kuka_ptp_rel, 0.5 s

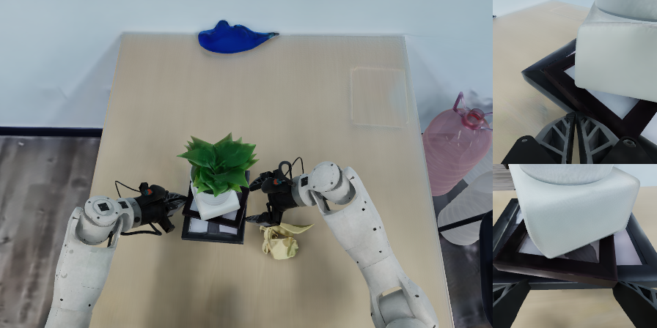R joints -55 -70 58 -82 -3 28 72, 452 34 120, 4 78 -62, 100 -6 -1, 80. L joints 83 -43 -84 -95 -17 28 -56, 461 214 119, 45 -67 -59, -82 -57 1, 0. Camera 20 28 1194, 46 2 -89, 2 -100 -1

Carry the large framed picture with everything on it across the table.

R: PTP_REL {A1 -1.79, A2 3.95, A3 2.29, A4 -3.16, A5 1.60, A6 0.42, A7 0.85}
L: PTP_REL {A1 -2.73, A2 -1.82, A3 3.23, A4 -1.72, A5 1.17, A6 2.29, A7 0.87}
